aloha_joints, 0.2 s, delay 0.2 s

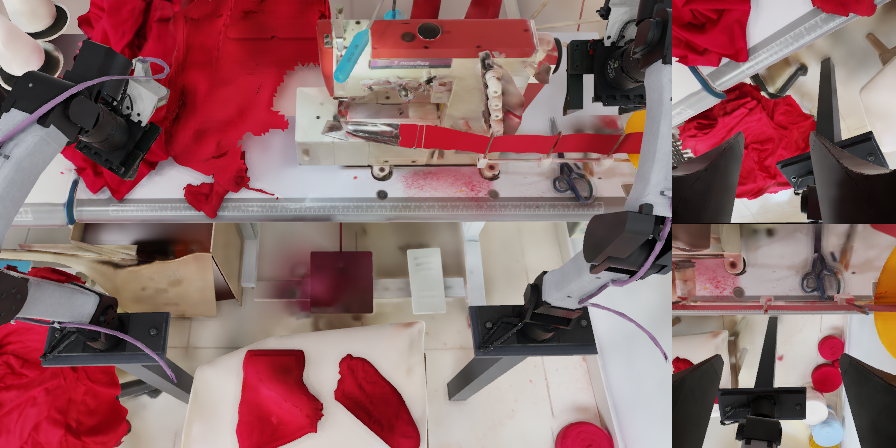R joints -12 86 110 -86 -4 -10, 280 -452 299, 47 -2 -88, -1 -100 2, 87. L joints -23 77 85 -78 -8 12, 236 332 225, 35 -1 -93, -52 -83 -19, 50. Camera -265 -28 1018, 43 0 -90, -2 -100 -1
[-0.406, 1.347, 1.482, -1.367, -0.132, 0.211, 0.58, -0.205, 1.506, 1.926, -1.507, -0.076, -0.180, 1.00]

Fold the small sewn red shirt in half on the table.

[-0.616, 1.390, 1.394, -1.289, -0.215, 0.228, 0.58, -0.205, 1.506, 1.926, -1.507, -0.076, -0.180, 1.00]
